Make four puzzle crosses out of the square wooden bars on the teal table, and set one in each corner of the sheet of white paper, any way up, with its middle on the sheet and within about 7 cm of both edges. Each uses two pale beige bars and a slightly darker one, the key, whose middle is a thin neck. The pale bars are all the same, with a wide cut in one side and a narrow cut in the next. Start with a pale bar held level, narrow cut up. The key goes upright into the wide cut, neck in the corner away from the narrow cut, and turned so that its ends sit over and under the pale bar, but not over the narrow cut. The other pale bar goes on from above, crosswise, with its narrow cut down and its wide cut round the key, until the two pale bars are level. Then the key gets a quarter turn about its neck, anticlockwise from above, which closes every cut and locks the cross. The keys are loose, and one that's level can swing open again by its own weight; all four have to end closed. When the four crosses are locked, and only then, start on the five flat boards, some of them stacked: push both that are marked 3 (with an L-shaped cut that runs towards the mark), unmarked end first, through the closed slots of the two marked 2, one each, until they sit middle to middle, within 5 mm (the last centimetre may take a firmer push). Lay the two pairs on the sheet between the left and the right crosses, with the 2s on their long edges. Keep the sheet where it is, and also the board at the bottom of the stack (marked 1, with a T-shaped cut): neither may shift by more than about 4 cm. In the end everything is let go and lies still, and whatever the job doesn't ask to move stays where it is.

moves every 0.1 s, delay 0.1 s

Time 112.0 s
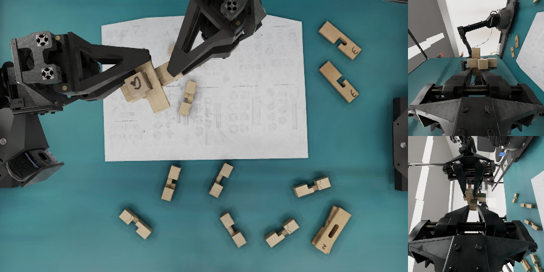C588 R489595272428500430501600499019 L484593276599497513502600505019

R500501497 L499506506500498494490
R500500497 L500507505499498497490
R500500497 L500509504
R500500497 L500511503
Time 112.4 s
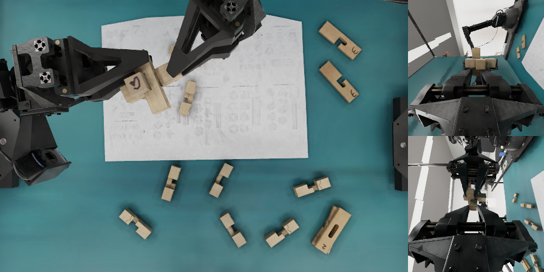C588 R489596272428501430501600500019 L484594276599491513508599506019

R499499497 L499510504
R499498497 L499507505
R499498498 L500507505
R499498499 L500507505
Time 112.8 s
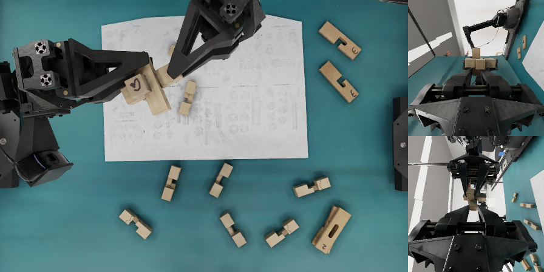C588 R489596272429501430502600500019 L484594276599490513510599505019

R499498499 L499507506
R499498499 L499508506
R499498499 L500507506
L500508506
L500508506
L500508506
L500508506
L500508506499499502490
L500508506499499502490
L500509506499498503490
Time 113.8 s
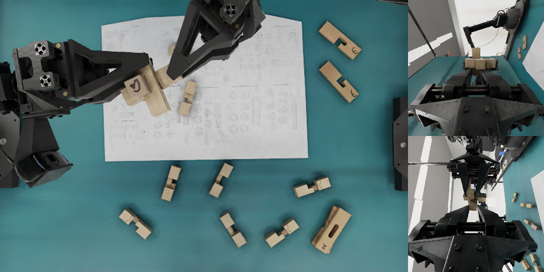C588 R489596272429501430501600500019 L484594275599489513510599506019

L499509507498498503490
L499509507498498503490
L499501505499496502490
L498493504499495502490
L498494507499496502490
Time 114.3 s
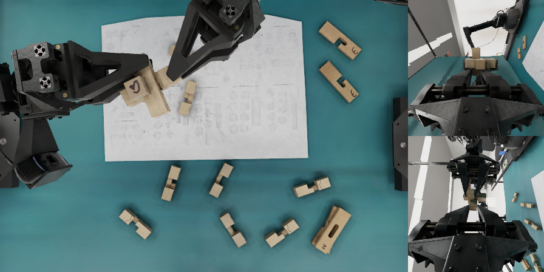C588 R489595271429501429501600500019 L484594275599491514509599506019

R501501502 L499494510499497501490
R501503504 L499497512
R501503504 L499499512
R501503503 L500503512499497500490
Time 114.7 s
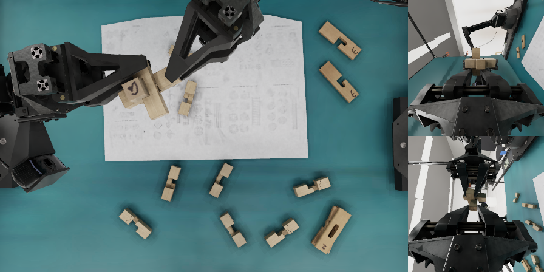C588 R489595271429500429501600499019 L484593274599492514507600507019

R501503503 L500506511499497499490
R501503502 L500508510498497500490
R501503501 L499510510498497501490
R501503501 L500512506499497501490
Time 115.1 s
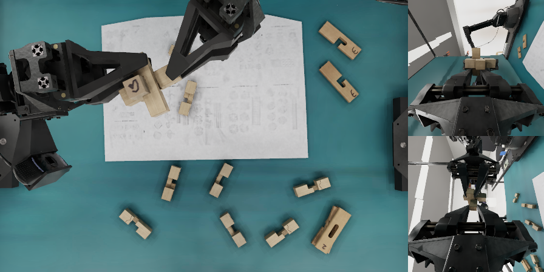C588 R489595271429500430501600499019 L484593275599490514509599506019

R500502500 L500514503499497501490
L501515500499498502490
L501516498498498503490
L501515499498499503490
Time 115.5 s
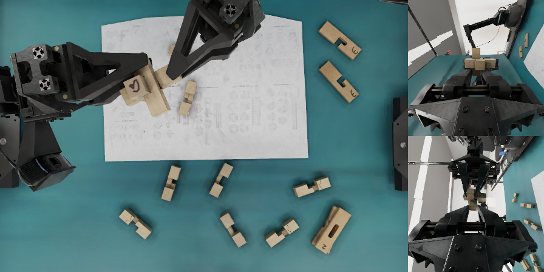C588 R489595271429501429501600500019 L484594275598488517511599507019

L501515500498499503490
L501515501499500504490
L501515501499500504490
R500499502 L501510500499500504490
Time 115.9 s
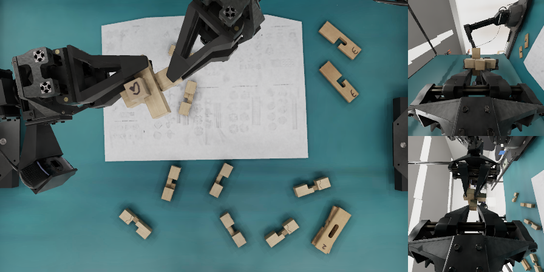C588 R489596271429501429501600500019 L484594275598488517511599506019

R500499502 L500506501499499504490
R500499502 L500506501499499504490
R500498502 L500507501499499503490
R500499502 L501507501
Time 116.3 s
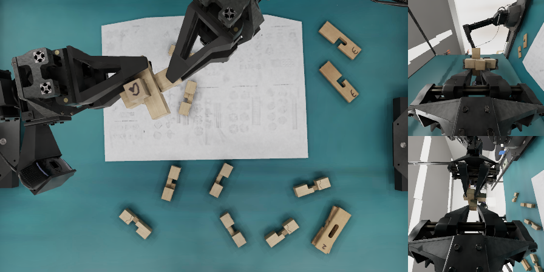C588 R489596271429501429502600500019 L484594274598489517510599506019

R500499502 L501507501
R500499502 L501507501
R501499502 L501507501
L501507501
L501507501
L501507501499500503490
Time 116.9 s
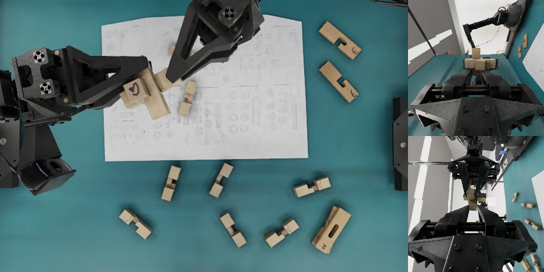C588 R489596271429501429501600500019 L484594274598489517510599506019

L500508502500500503490
L501508501500500503490
L501508501
L500507502
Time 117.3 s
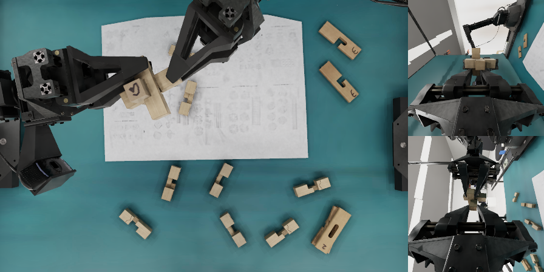C588 R489596271429501429501600500019 L484594274598489517510599506019

L500509502499500503490
L499501505499498502490
L498493509499497502490
L497493511499497502490
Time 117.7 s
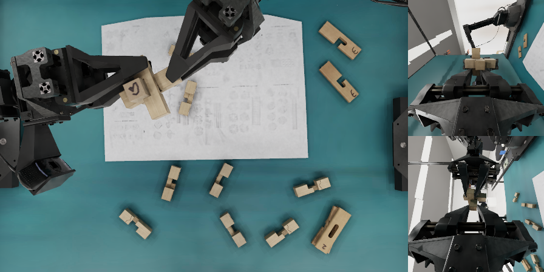C588 R489595271429500429501600499019 L484593275598490517509599506019

R501502500 L498495513
R501503499 L498498512
R501503499 L498499512
R500503497 L499503509
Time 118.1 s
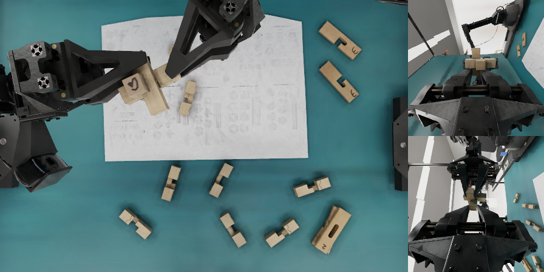C588 R489595272428499430500600498019 L483593276598492517507600506019

R501503497 L499508508
R500502497 L499509508499497499490
R500501497 L498509508
R500500497 L499509504
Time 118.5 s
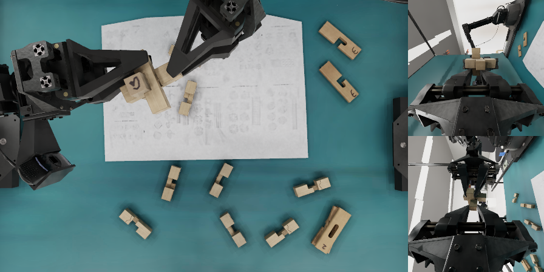C588 R489596272428501430501600500019 L484594276598490517509599507019

R499500496 L499511500
R499499497 L500514498
R499499497 L501516496
R499498499 L501516498
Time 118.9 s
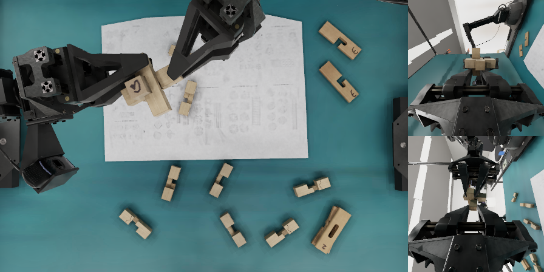C588 R489596271429501429502600500019 L484594275597488519511599507019

R499498501 L501516500498499503490
R499497502 L501515501499500504490
R499497502 L501516501499500504490
R499497502 L500510501499500504490
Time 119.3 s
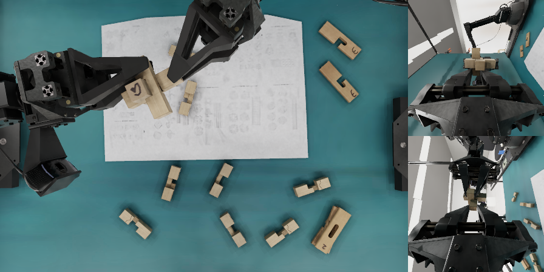C588 R490596271429501429502600500019 L484594275597487519512599507019

R499498502 L499504501499500504490
R499498502 L499505502499499504490
R500499503 L500506502499499504490
R500499502 L500508502499499503490
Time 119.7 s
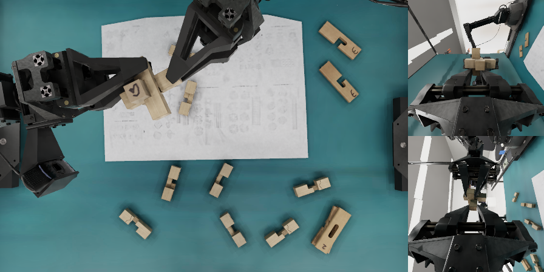C588 R489596271429501429501600500019 L484594274597488519511599506019

R500500502 L501508502499499503490
L500508502499500503490
L500507502
L500507502
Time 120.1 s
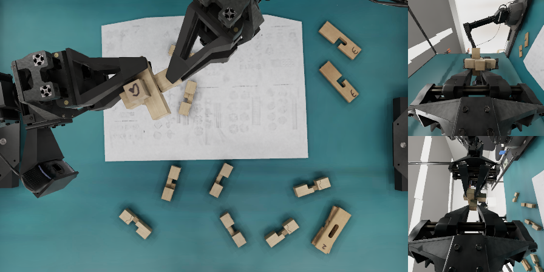C588 R489596271429501429501600500019 L484594274598488519511599506019

L501507502
L501508502
L500507502
L500507502
L501508502
L501508502
L499499506499498502490
L497491510499498502490
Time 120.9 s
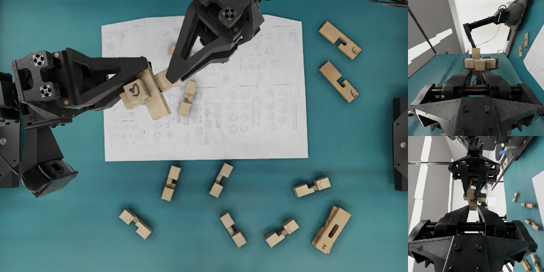C588 R489596271429500429501600499019 L484594274598489519510599506019

L497492513499498502490
R501503501 L497495514
R501504498 L497498513
R501504497 L497500511
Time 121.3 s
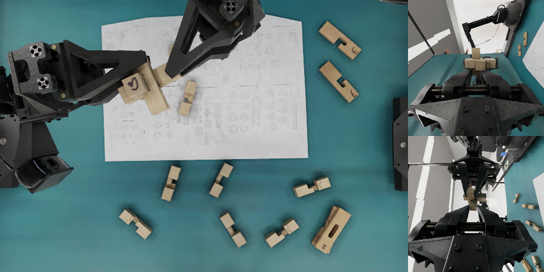C588 R489594272428499430500600499019 L483593276598491518508600506019

R501504496 L498505510
R501504496 L499509509499497499490
R501504495 L499510508499497500490
R500502496 L498509508499497500490
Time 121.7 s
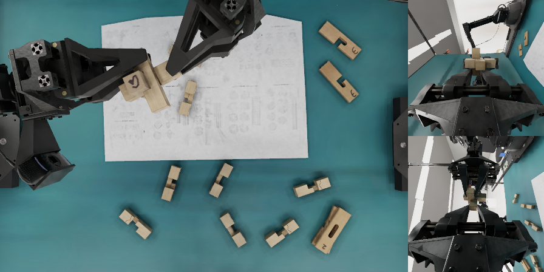C588 R489595273428500430501600500019 L484593276598490518509599507019

R500501495 L499510504
R500501495 L500513499
R499500495 L500516497498498502490
R499500496 L501519495498498502490
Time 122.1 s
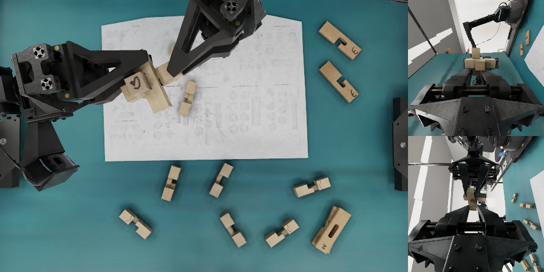C588 R489596272429501430501600500019 L484594276597488519511599507019

R499498499 L501519498498498503490
R499498501 L501519500499499503490
R499497502 L500518502499499504490
R499497502 L500518502499500505490
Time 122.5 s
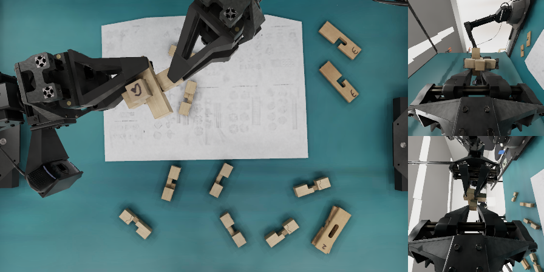C588 R490596271430502429502600500019 L484595275597485520514599507019

R499497502 L500510501499500505490
R499497502 L499503501499499505490
R499497502 L499504501499499505490
R500498502 L500506501499500504490
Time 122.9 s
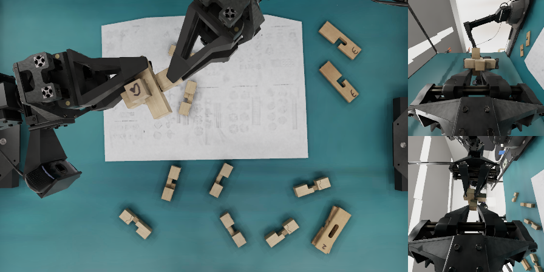C588 R489596271429501429501600500019 L483594274597487521511599507019

R500500502 L500508501499500503490
R500500502 L500507502499499503490
L501508502499499503490
L501507502499500503490
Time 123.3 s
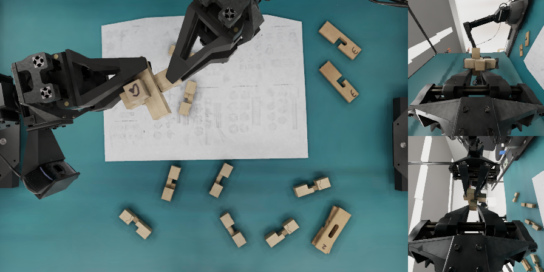C588 R489596271429501429501600499019 L483594274597488520511599507019

L501508502499500503490
L500508502
L500508502499499503490
L500507502
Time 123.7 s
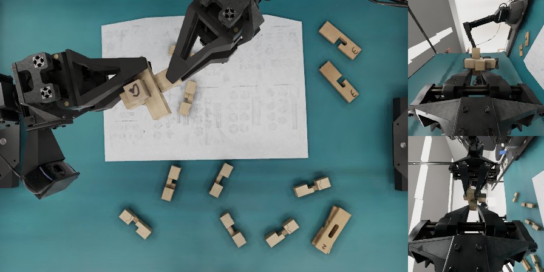C588 R489596271429500429501600499019 L484594274597488520511599507019

L500508502
L500508502
L500508502
L499501503500498503490
L498495505501497503490
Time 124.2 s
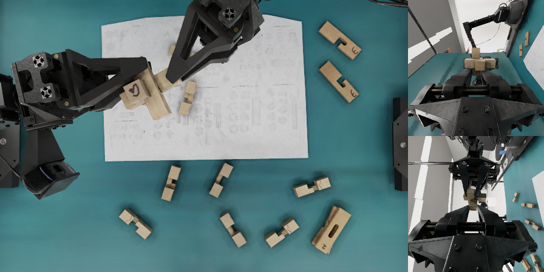C588 R489596271429500429501600499019 L483594274597489520510599507019

L498493507502498503490
L498493508502498503490
R501502501 L498494509503498502490
L498495511502498501490
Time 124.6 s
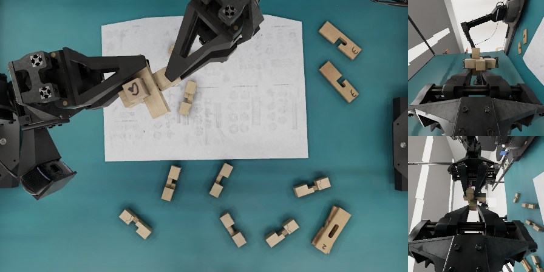C588 R489595271429500430501600499019 L483593275598492521506599510019

R501503500 L498496510499498499490
R501504499 L499496509496498497490
R501506498 L499493507498499497490
R501506498 L498492506501498498490
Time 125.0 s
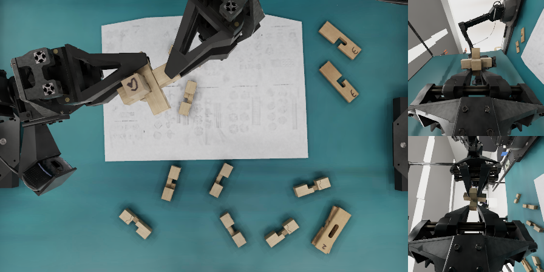C588 R489594272429499430500600499019 L483594276598495520503599510019

R501505498 L498492506501498498490
R501504498 L498491506500498497490
R500503497 L498490506500498497490
R500503497 L498490506500498497490
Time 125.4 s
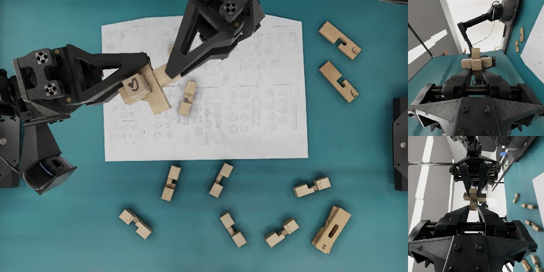C588 R489595272429500430500600499019 L483595276598495520502599511019

R501502498 L498490506500498497490
R500502499 L498491505499498497490
R500502498 L498491505500498497490
R501501498 L498491505500499497490
R501502498 L499492503
R501502498 L499493503
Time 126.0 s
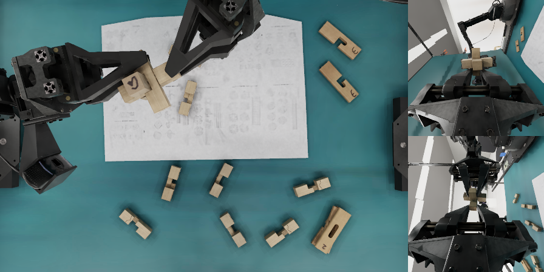C588 R489595272428500430500600499019 L483594276598495521503599511019

R501502497 L499494503
R501502497 L499495503
R500501497 L499497503
R500500497 L499499503
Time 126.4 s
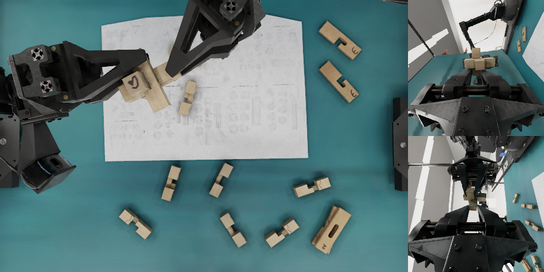C588 R489595272428500430500600499019 L483593276598494521504599511019

R500500497 L499499502
R500500497 L499499502
R500500497 L499499502
R500500497
R500500497
R500500497
R500500497
R500500497
R500500497
R500500497
R500500497 L500502502
R500500497 L500504502
R500501497 L500507503498499500490
R500501497 L501512502
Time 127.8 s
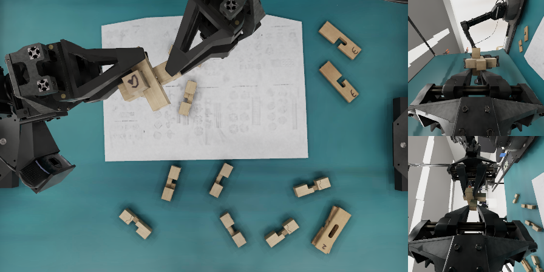C588 R489595272428499431500600499019 L483592277597492521506599511019

R500502497 L501515502497499500490
R500502496 L501518500496500501490
R500502496 L502521497496500502490
R500501495 L502522495497500503490
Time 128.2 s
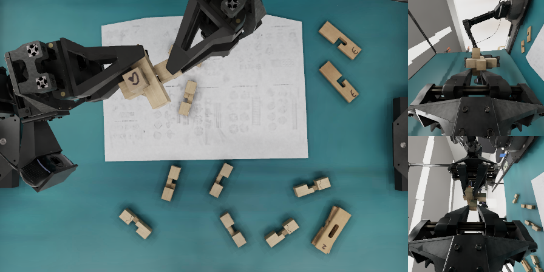C588 R489595273428500431500600499019 L483592277597489522509599509019

R500500495 L502523495498500503490
R499499495 L503524493498501504490
R499499496 L503523494499501505490
R499498496 L503522494499502505490
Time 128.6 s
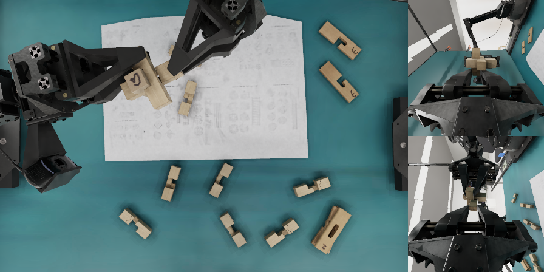C588 R490595273428501430501600500019 L483593277596487523512599507019

R498499496 L502523494499502506490
R498499497 L502522494499501506490
R498499498 L502518495499501507490
R499499498 L501514495499501507490
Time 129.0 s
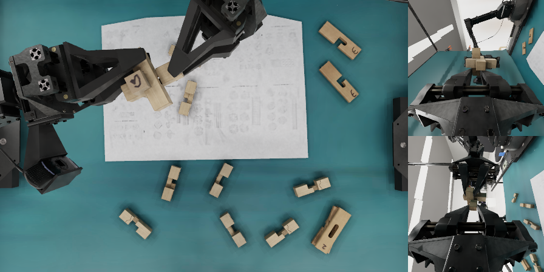C588 R490595272429501430501600500019 L483593276596486523513599507019

L501512496499501506490
R499498501 L501511497500501504490
R500498501 L502511497500501504490
R500498501 L502511497500501504490
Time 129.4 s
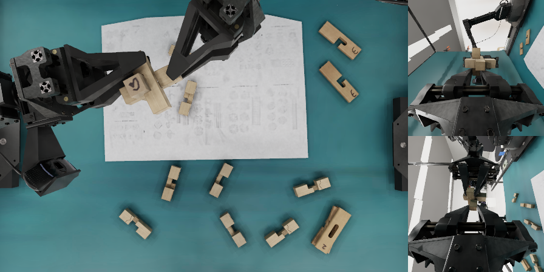C588 R489596272429501430501600500019 L483594276597488522511599506019

L502511498500501504490
L501511498500501504490
L502510497500501504490
R500499502 L501509498
R501501502 L500504499
R500501503 L500503499
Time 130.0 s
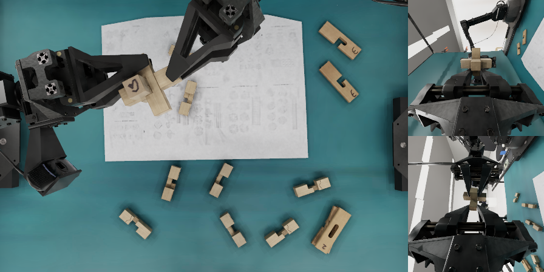C588 R489595271429500430501600499019 L484596276597491522508599506019

R500500503 L500503499
R500500503 L500503499
R500500503
R500499503
R500499503
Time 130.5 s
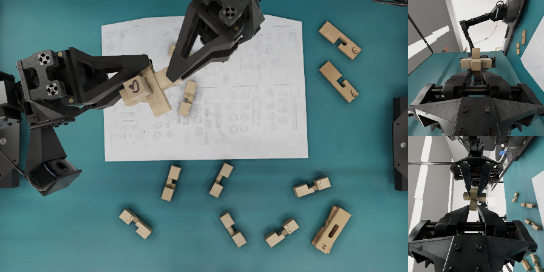C588 R489596271429501429501600500019 L484596276597491522507600506019

R500499503
R500499502
R500499502 L500500499500500500514
R500499502 L500500499500500500512
R500499502 L500499499500500500510
R500500503 L501496498
R500500503 L501496498
